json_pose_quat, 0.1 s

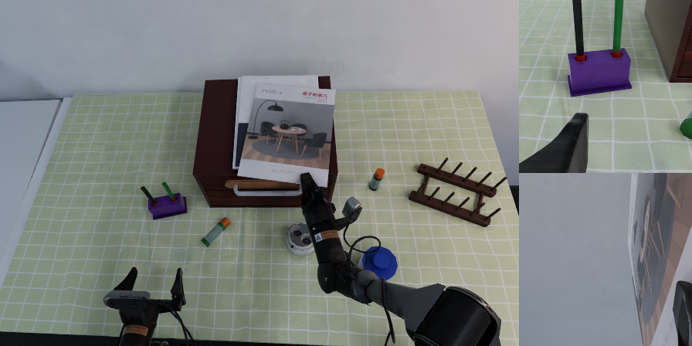R 380 -35 223, 96 28 0, 0 1 -100, 3. L 169 300 146, 95 3 -30, 3 -100 0, 100. Camera 3 -11 945, 47 10 -88, 7 -99 -8
{"right": {"position": [0.380, -0.035, 0.223], "rotation": [0.569, -0.563, 0.426, -0.421], "gripper": 0.003}, "left": {"position": [0.169, 0.300, 0.146], "rotation": [0.007, -0.807, -0.012, -0.591], "gripper": 0.100}}

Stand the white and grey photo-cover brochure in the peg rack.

{"right": {"position": [0.380, -0.038, 0.240], "rotation": [0.569, -0.563, 0.428, -0.420], "gripper": 0.000}}
